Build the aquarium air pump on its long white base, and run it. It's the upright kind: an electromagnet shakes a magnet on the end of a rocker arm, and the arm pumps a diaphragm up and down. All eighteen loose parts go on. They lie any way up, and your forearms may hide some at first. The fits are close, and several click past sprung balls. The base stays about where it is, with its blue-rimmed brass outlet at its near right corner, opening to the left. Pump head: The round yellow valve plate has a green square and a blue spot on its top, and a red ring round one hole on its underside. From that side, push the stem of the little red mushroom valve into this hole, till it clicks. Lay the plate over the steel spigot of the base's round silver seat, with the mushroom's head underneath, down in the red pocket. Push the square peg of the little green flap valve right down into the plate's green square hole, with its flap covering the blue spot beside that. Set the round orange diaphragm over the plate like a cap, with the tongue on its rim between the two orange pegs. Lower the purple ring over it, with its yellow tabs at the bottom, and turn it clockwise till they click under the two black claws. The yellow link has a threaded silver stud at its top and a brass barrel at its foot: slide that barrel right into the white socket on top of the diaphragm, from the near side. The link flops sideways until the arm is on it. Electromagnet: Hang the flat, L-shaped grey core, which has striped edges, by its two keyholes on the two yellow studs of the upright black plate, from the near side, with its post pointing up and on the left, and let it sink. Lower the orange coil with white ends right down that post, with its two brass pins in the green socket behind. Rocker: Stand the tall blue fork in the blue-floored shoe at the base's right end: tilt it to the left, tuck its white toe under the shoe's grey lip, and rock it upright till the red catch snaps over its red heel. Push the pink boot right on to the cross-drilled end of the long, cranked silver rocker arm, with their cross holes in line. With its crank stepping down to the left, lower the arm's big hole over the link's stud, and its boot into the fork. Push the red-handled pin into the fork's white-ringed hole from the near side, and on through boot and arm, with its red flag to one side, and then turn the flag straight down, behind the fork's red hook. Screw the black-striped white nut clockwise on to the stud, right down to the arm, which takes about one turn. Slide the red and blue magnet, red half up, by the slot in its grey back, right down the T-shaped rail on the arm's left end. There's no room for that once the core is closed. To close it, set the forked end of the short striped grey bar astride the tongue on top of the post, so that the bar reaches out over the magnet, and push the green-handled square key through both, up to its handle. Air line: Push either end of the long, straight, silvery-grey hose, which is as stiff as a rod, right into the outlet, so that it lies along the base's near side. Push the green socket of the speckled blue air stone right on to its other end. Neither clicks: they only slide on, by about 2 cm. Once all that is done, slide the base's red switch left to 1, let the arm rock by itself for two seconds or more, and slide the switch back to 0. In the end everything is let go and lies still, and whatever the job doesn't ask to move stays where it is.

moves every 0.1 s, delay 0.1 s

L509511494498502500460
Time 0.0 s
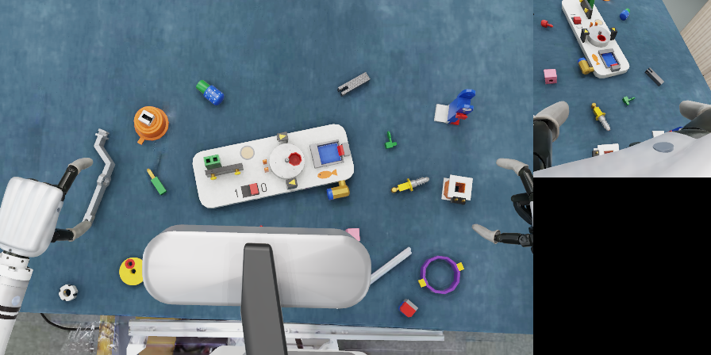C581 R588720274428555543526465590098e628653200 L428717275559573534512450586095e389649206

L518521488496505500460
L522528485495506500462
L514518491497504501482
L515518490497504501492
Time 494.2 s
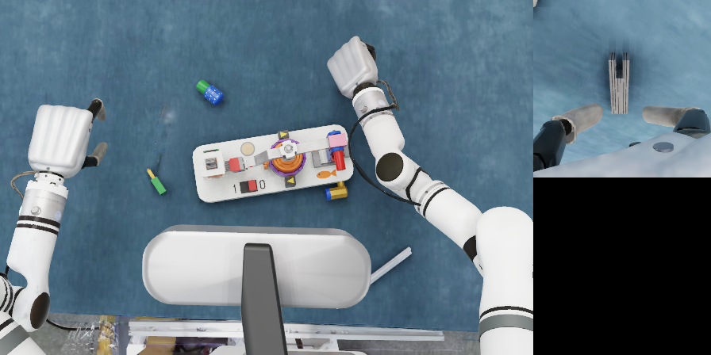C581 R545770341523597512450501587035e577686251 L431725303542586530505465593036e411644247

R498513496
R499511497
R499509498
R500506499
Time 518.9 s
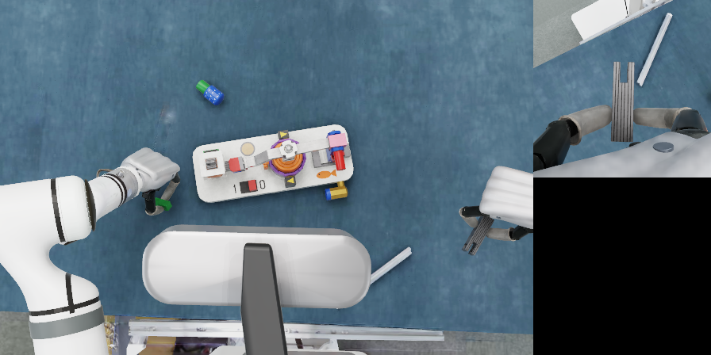C581 R586725262475586456413500550017e627658205 L449769277518577439534553578013e443645263

L504499495491484504491e505492500
L503500494491484504491e502493499
L504499495492482504491
L503499496493484505491
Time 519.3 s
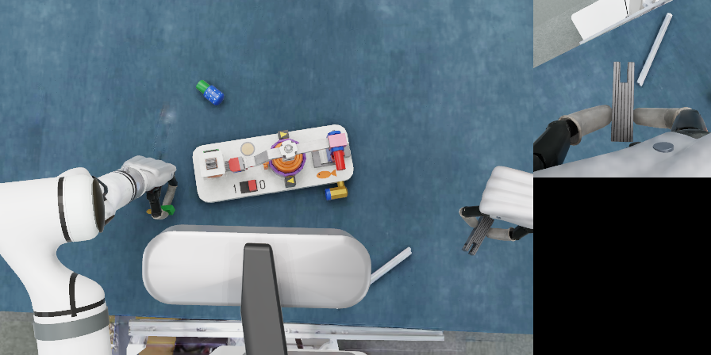C581 R586725262475586456413500550017e627658205 L451769274530570435511565575013e446642263

L504499495493483505491
L504500495493483505491
L504500496494483505491
L504500495494483506491
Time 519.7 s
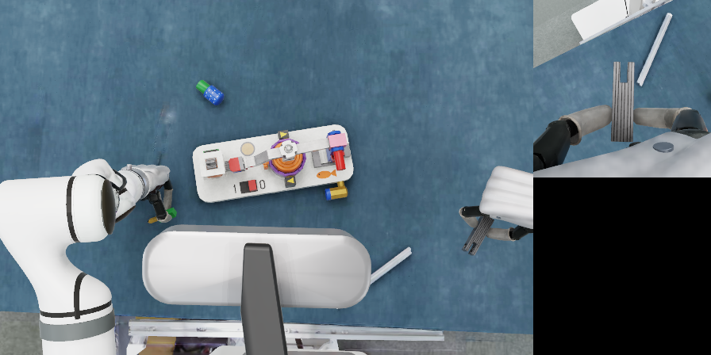C581 R586725262475586456413500550017e627658205 L452769272541566437488572568013e450641263

L503499495495483507491
L503499495496483507491
L501500494496483507491
L499500494496482508491
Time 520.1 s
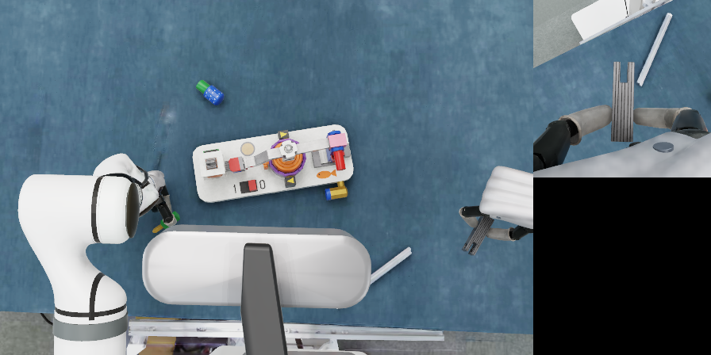C581 R586725262475586456413500550017e627658205 L453768269550566445465574557013e456641263

L500500494497482508491
L500500494497483508491
L498500493497484509491
L498499494498484510491
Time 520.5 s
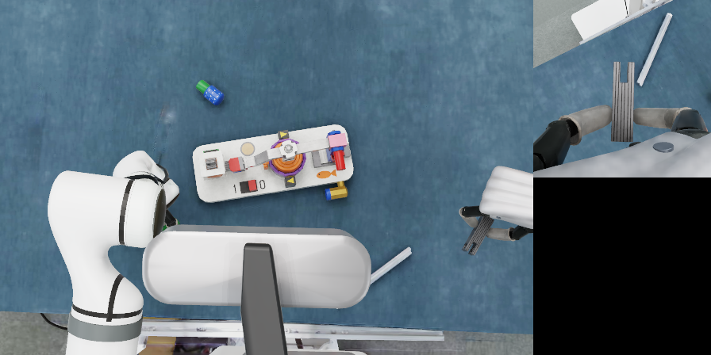C581 R586725262475586456413500550017e627658205 L454769267556570455444571542013e463642262

L498499493498484510491
L497500492498484511491
L496501492499484511491e523509495
L496501492500484511491
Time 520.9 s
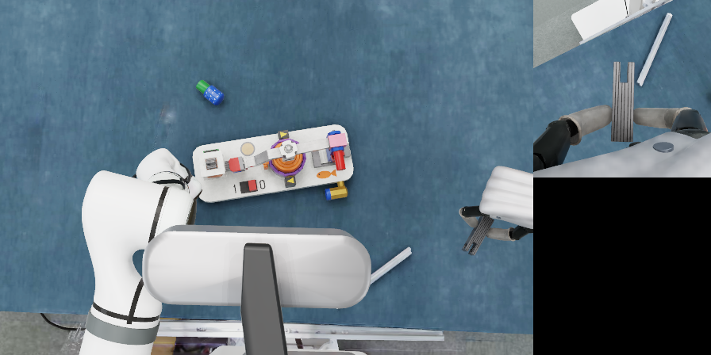C581 R586725262475586456413500550017e627658205 L453769263555577467426563524013e470644261

L495502492500484512491
L495502491500485513491
L494503490500486513491
L494504490500487513491
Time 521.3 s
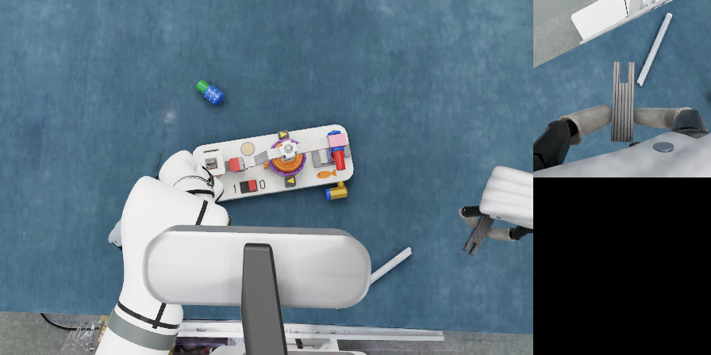C581 R586725262475586456413500550017e627658205 L451770259547586480413549505013e478649258

L493504490501487514491
L494503489502487514491
L493503488502487515491
L492503489501488515491
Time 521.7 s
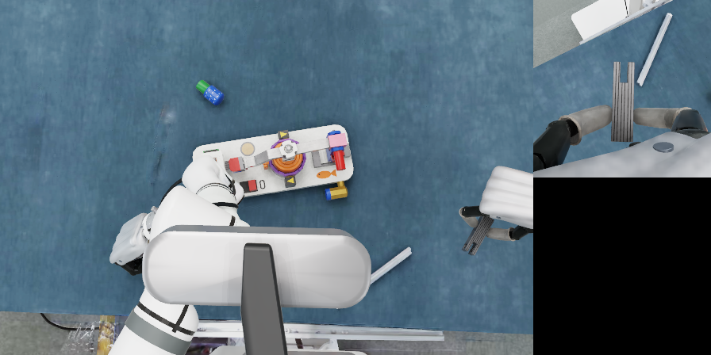C581 R586725262475586456413500550017e627658205 L449771255532594490406531488013e484657255

L493503490501490514491
L494502491502492512491
L495502492501494510491
L497500497500497506491
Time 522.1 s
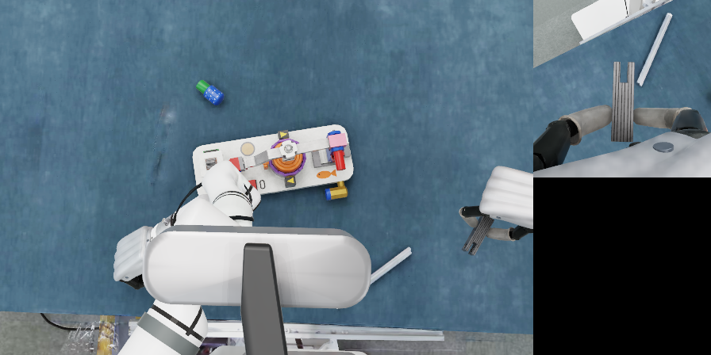C581 R586725262475586456413500550017e627658205 L446773250513599496404512474013e487666252

L497501498501497505491
L496501497502495507491e495510500
L496502494501494508491e493514500
L497502494500495507491
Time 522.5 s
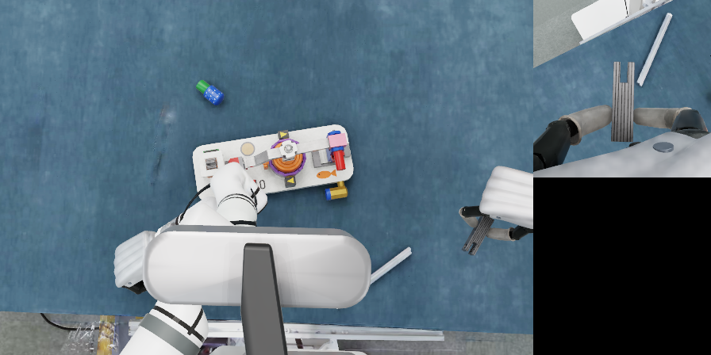C581 R586725262475586456413500550017e627658205 L445773249505600499405505469013e487670251

L498501496500497505491
hold
hold
hold
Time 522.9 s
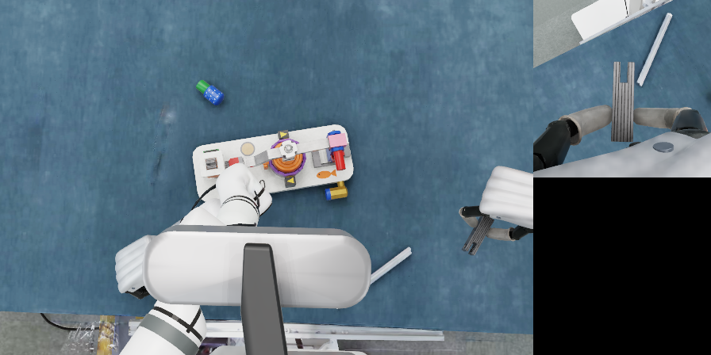C581 R586725262475586456413500550017e627658205 L444773247500600498406499465013e485674251

hold
L500505501
L500508501
L499508500
L499507501501500500491
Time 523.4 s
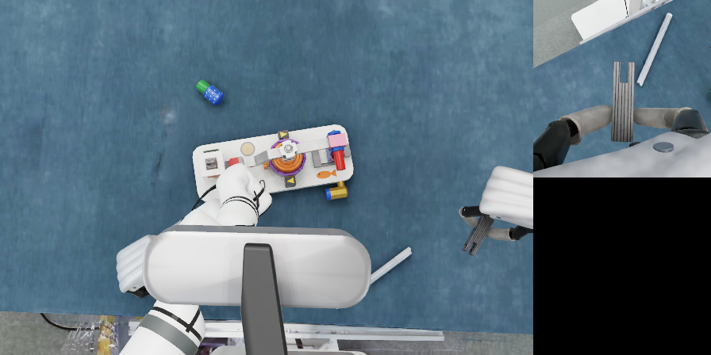C581 R586725262475586456413500550017e627658205 L444775248500600499406500465013e485676250

L500506501
L500507501
L500507501e491507502
L499504500e492504503
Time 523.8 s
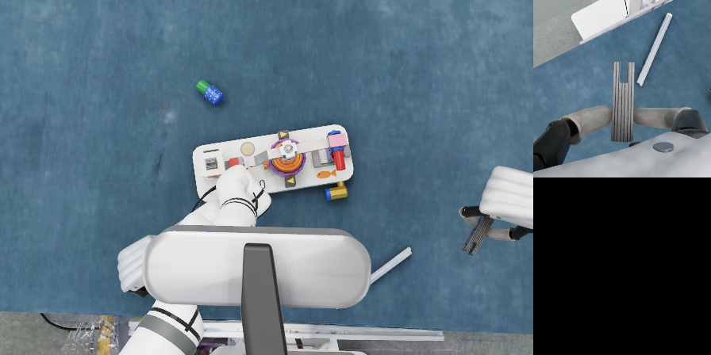C581 R586725262475586456413500550017e627658205 L444778248500600500406500465013e483679250

L502502498
hold
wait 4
L501499500500500499523
L501496500500500499523
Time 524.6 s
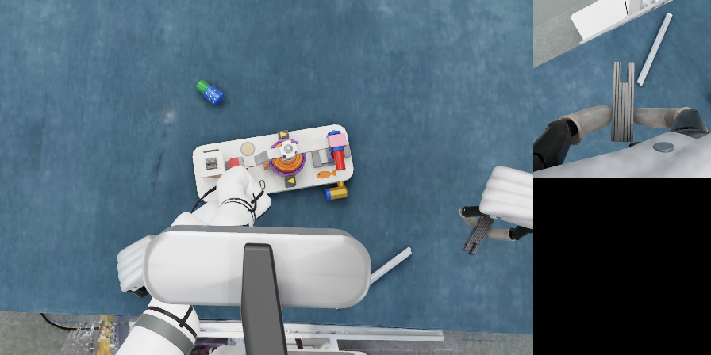C581 R586725262475586456413500550017e627658205 L444778248500600500406500465013e482679251

L500497501500500500515
L499498501500500501505
L498499500
L498498499
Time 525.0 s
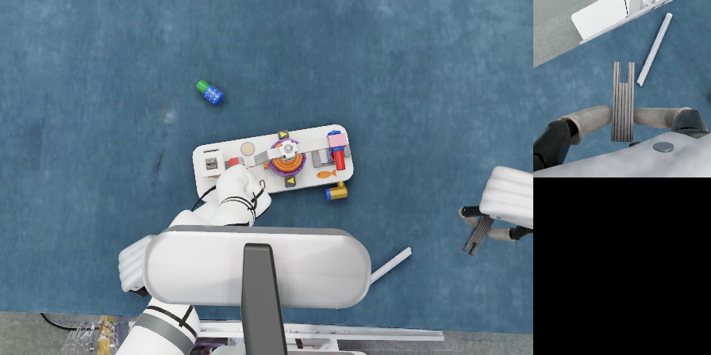C581 R586725262475586456413500550017e627658205 L445778248501600500406501465025e482678251

L498498500
L498499500
L498499500
hold
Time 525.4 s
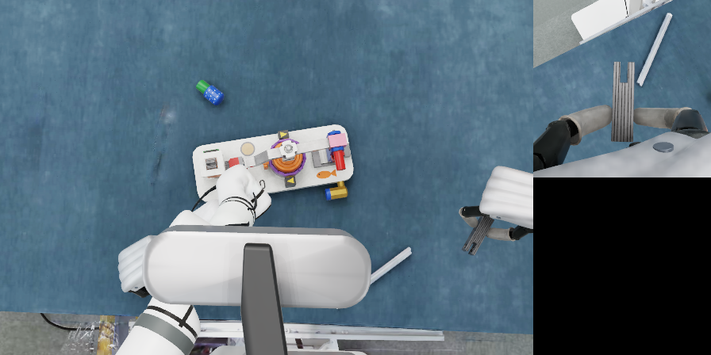C581 R586725262475586456413500550017e627658205 L444778248500600500406500465025e482677251

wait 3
L500482500
L500465501
L502471511501505494500
L504485518501509489500
L505496525502512486500
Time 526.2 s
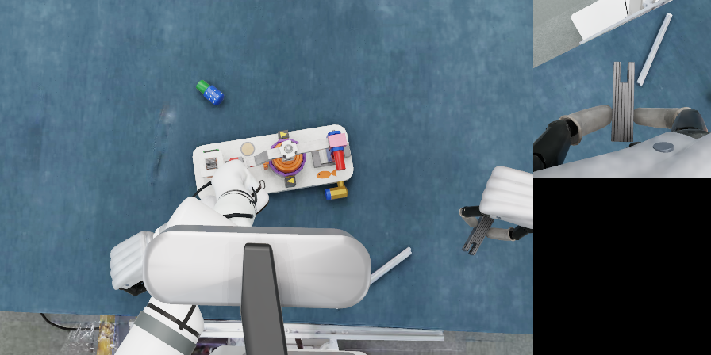C581 R586725262475586456413500550017e627658205 L444768250504600499405504469025e485665254

L505501528502513486500
L506503529502513485500
L506503529502513485500
L506501528503514486500
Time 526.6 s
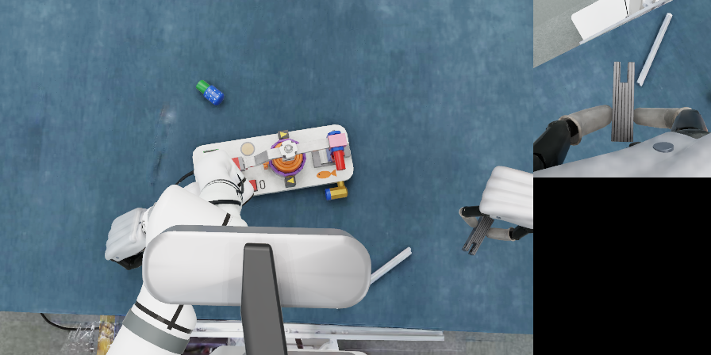C581 R586725262475586456413500550017e627658205 L446768262526596497404526490026e481654257

L507500527503514486500
L507498526503514487500
L507497526503514487500
L508497525503515487500
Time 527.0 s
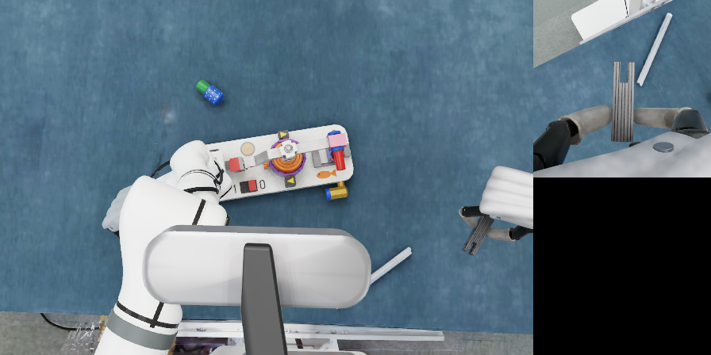C581 R586725262475586456413500550017e627658205 L448767271541591493409541509026e476648259

L508498525504515487500
L509498523504516488500
L508498523504516489500
L509499522505516489500
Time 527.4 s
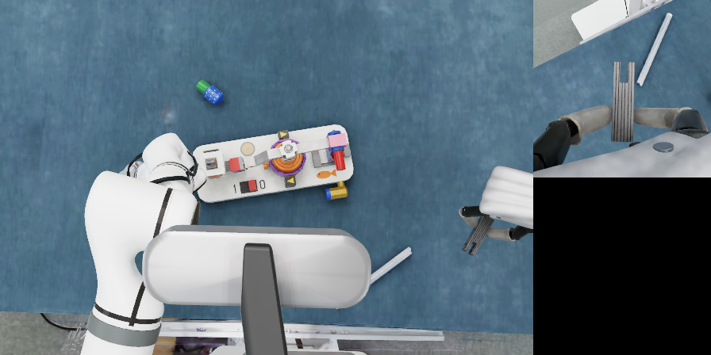C581 R586725262475586456413500550017e627658205 L451766282554583484424556533026e468642261

L508500521505516489500
L507500518505516490500
L507500518506516490500
L507500516506517490500
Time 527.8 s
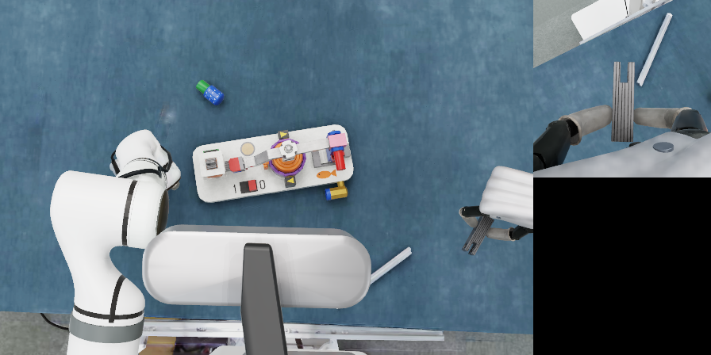C581 R586725262475586456413500550017e627658205 L454766289560577477440562551026e462641262

L505499515506516491500
L505499514507516492500
L506500513507517492500
L503500510507518493500
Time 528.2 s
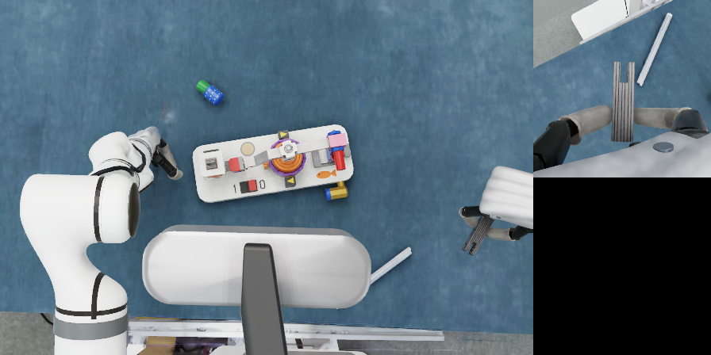C581 R586725262475586456413500550017e627658205 L456766294562572468462563568026e454642263

L502499510507517493500
L502499508508517493500
L501499506508517494500
L501499503508517494500
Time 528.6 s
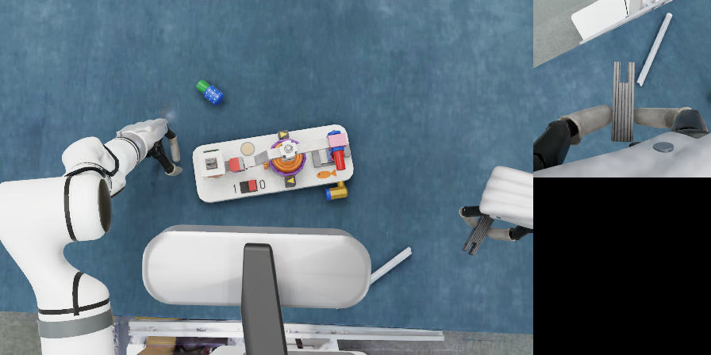C581 R586725262475586456413500550017e627658205 L456766297559569459487558580026e446644263

L500500501508517495500
L498499500509517495500
L498499498509517495500e477510495
L496499495508517495500
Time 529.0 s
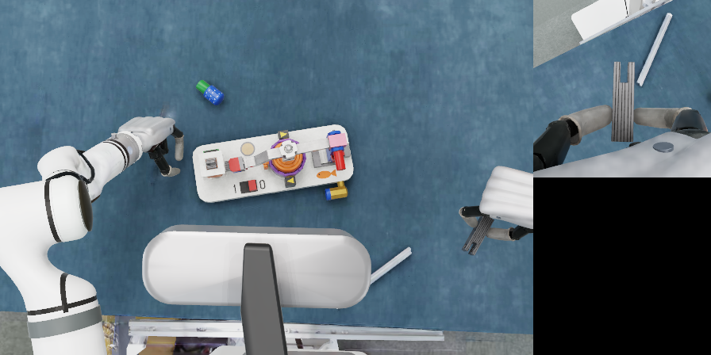C581 R586725262475586456413500550017e627658205 L456766296552570452513549586026e440648262

L497498494509517495500
L496499491510518496500
L495499488509517496500
L494500485508517496500
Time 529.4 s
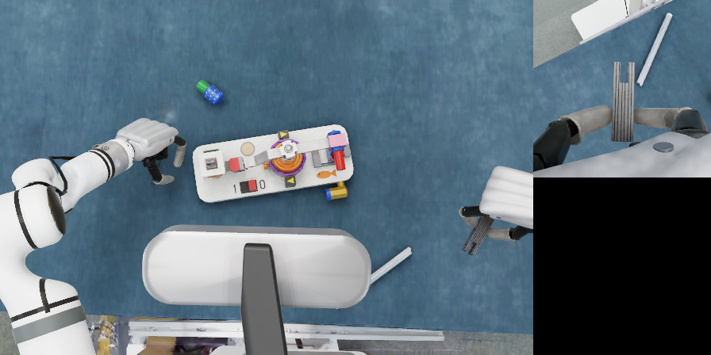C581 R586725262475586456413500550017e627658205 L454766293544574449537537585026e431652260

L494501483508517497500
L493501479509517497500
L493501477509517496500
L493502475508516496500
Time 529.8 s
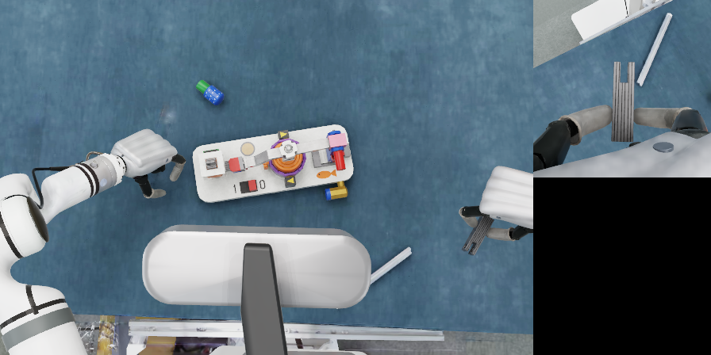C581 R586725262475586456413500550017e627658205 L451766285534578448559525577026e425657257

L493501477507515497500
L495501482505511498500
L496500486504508498500
L497500487503506498500
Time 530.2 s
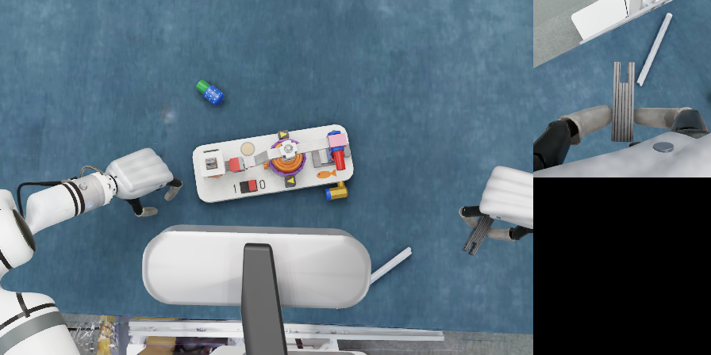C581 R586725262475586456413500550017e627658205 L448767277528582449573516566026e420661254

L497500489502505499500
L498500491502505499500
L498500493502504499500
L498500493502504499500
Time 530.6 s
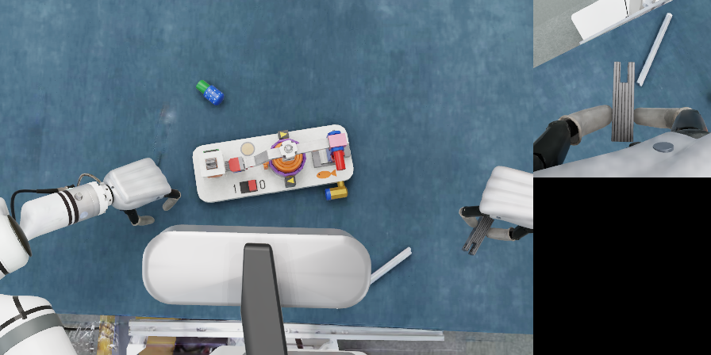C581 R586725262475586456413500550017e627658205 L447767272525583450579513561026e417663252

L498500493502504499500
L498500493502503499500
L499500496
hold
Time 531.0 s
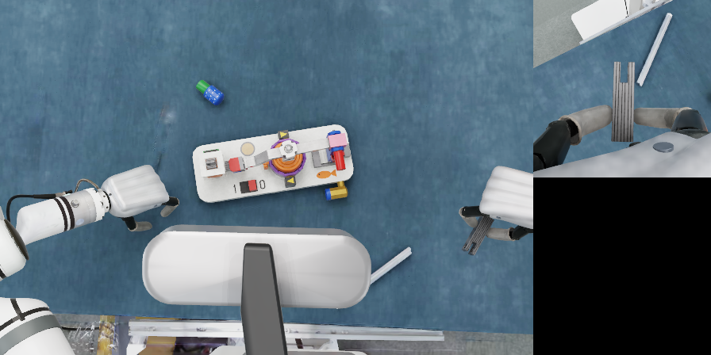C581 R586725262475586456413500550017e627658205 L446767270524583450581511558026e416664251

hold
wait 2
L496499486503507498500
L493499474505512497500
L492500471504511497500
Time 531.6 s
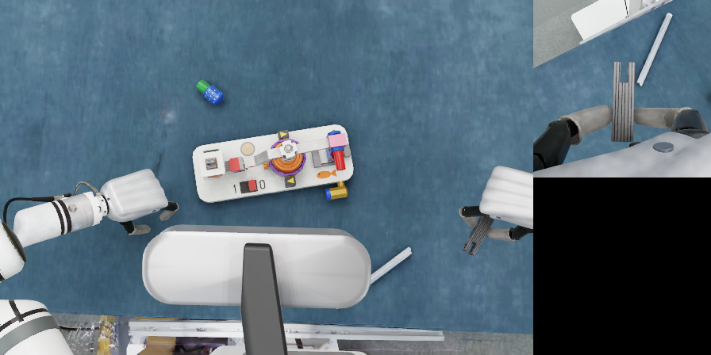C581 R586725262475586456413500550017e627658205 L445767266523585452585507553026e415665250

L496499485502506498500
L497499488501505499500
L497500488502505499500
L496500486502505499500
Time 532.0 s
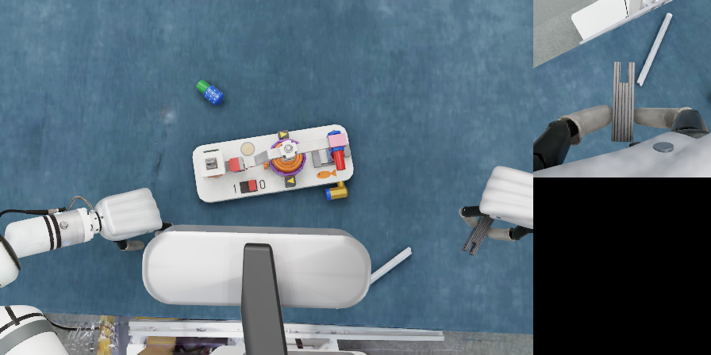C581 R586725262475586456413500550017e627658205 L443767258520586453590503543026e413668247

L497500489502505499500
L497500491501504499500
L497500492501503499500
L498500492501503499500
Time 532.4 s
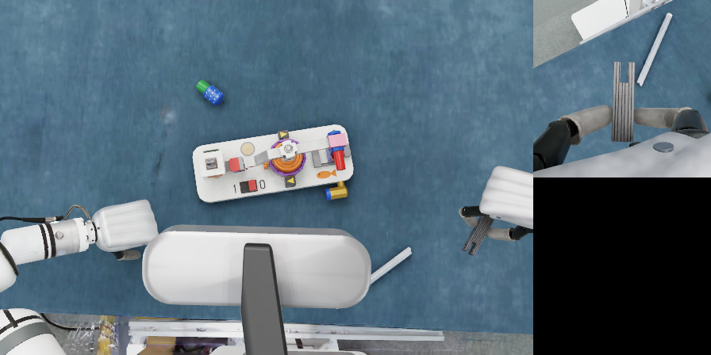C581 R586725262475586456413500550017e627658205 L442766255519586453592501538026e411669246

L498500492501503500500
L498500493501503500500
L498499495
L499500499
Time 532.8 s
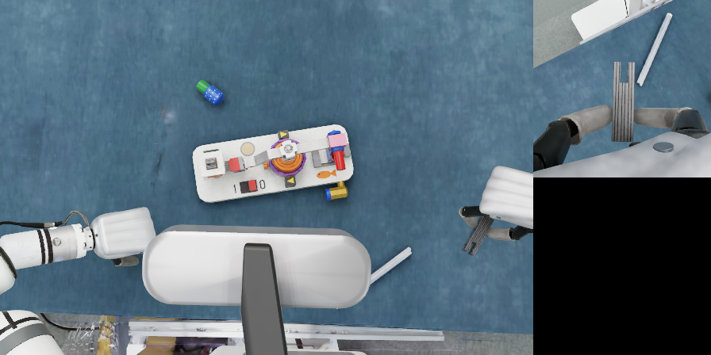C581 R586725262475586456413500550017e627658205 L441766252517587454594500535026e411670245

hold
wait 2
L501509498501505500500
L502516496501509500500
L503516494500508500500
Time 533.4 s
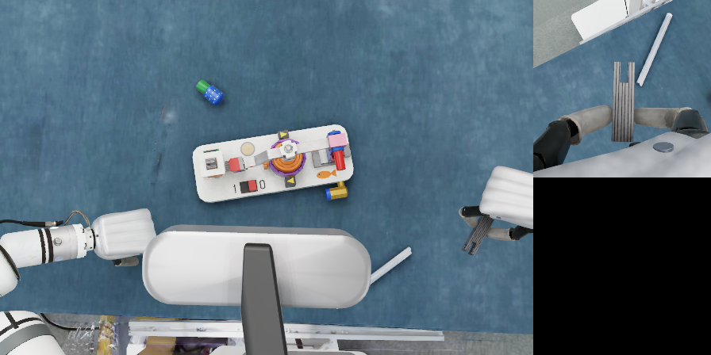C581 R586725262475586456413500550017e627658205 L441768252515587454595500531026e411672244

L502513496500504500500
L502511496
L501510497
L501508497
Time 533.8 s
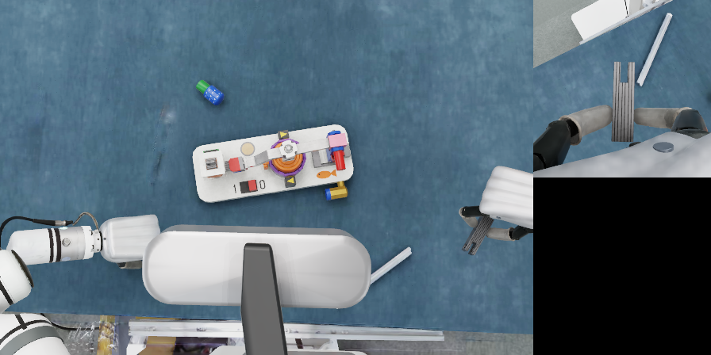C581 R586725262475586456413500550017e627658205 L442774250513587453597500525026e413679242

L501506498
L501506498
L501507499
L501507498
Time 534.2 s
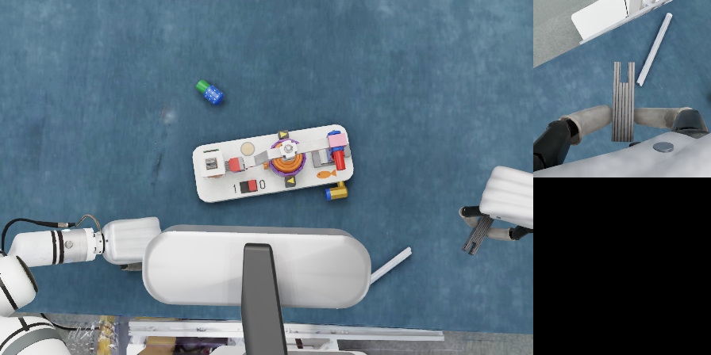C581 R586725262475586456413500550017e627658205 L442776249512587453597500525026e413682241

L501503499
hold
hold
hold
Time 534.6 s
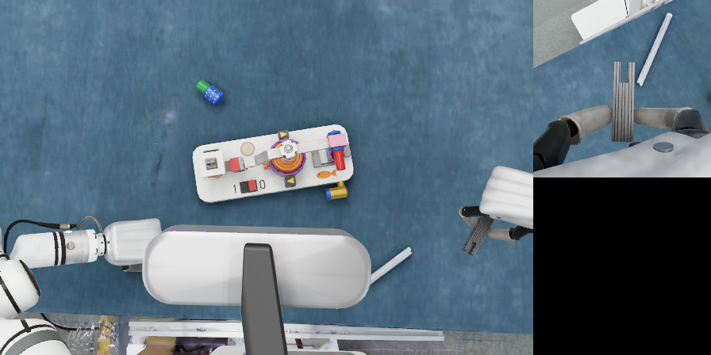C581 R586725262475586456413500550017e627658205 L442778249513587453597500525026e413684239

hold
L500501500500500500490
L500503500500500500490
L500503500
hold
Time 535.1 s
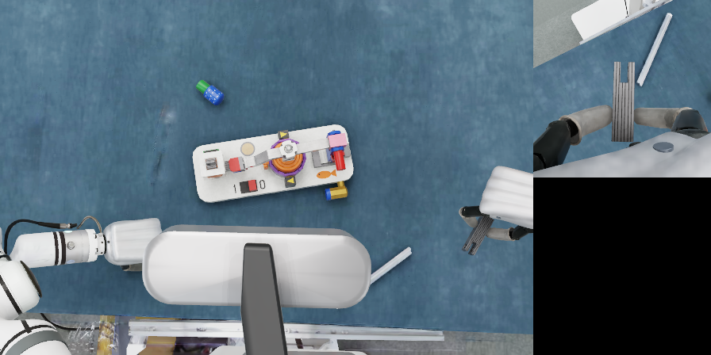C581 R586725262475586456413500550017e627658205 L442778249513587453597500525022e413684239

hold
hold
hold
L501500500500500500481
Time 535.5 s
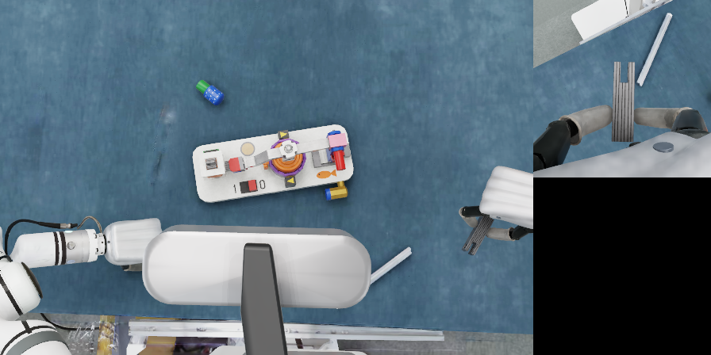C581 R586725262475586456413500550017e627658205 L442778249513587453597500525022e413685239

L501500500500500500481
L500500500500500500492
L499500501500500500492
L499500501500500500492
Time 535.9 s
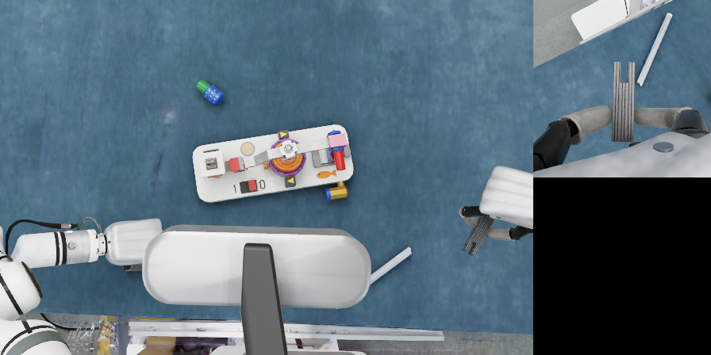C581 R586725262475586456413500550017e627658205 L442778249513587453597500525013e413685239

hold
hold
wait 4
R496498493494499497490 L500485500
R492496486488498495490 L499470500
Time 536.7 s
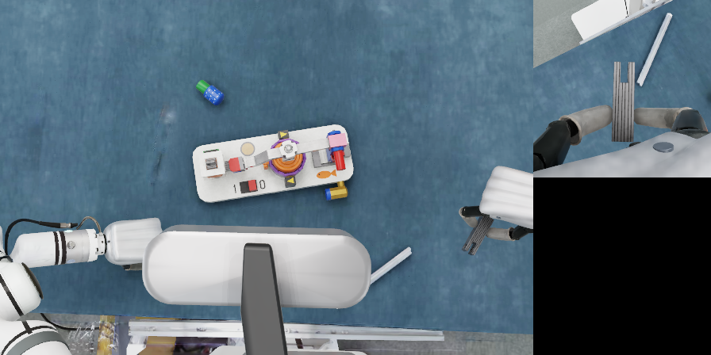C581 R586725261475585453414503550017e627657205 L443777249513587453597499525012e413682240

R493496487490497496490 L498471502
R495498488491498496490 L495472504
R494498486489498496490 L492469507
R492497487489498495490 L490465511
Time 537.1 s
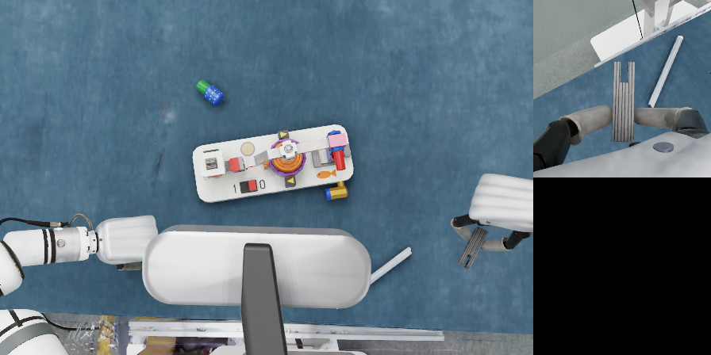C581 R583724256480578441413513547017e627652208 L441766250513587453597499526012e412671246

R496498492494498497490 L494478507
R497498492495498497490 L494478507
R496498489491499496490 L492471508
R495497489490499495490 L490464512
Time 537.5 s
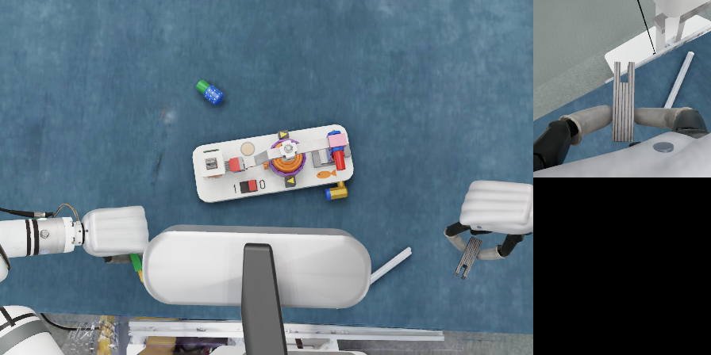C581 R580723252484571432413522544017e627649211 L439755253513587452597499525012e412662248

R497498493494499496490 L493476508
R497498493494499495490 L493476507
R497498490492499494490 L491471508
R496497489491498493490 L490465512
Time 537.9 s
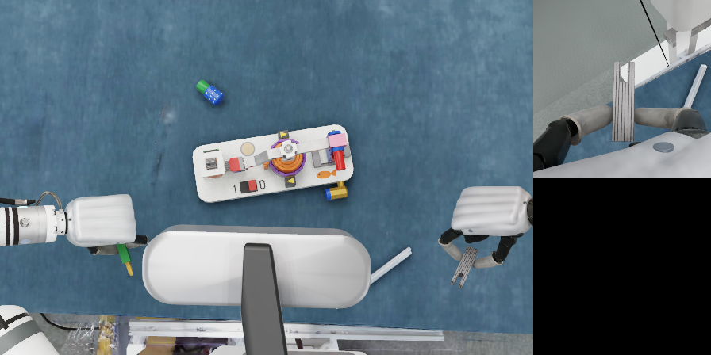C581 R578722249488564424414532540017e625645215 L436744257513587452597499526012e412654249

R498499493494499495490 L493477508
R498499495495499494490 L492476509
R499498493493500492490 L491471509
R498497492492499492490 L489465513
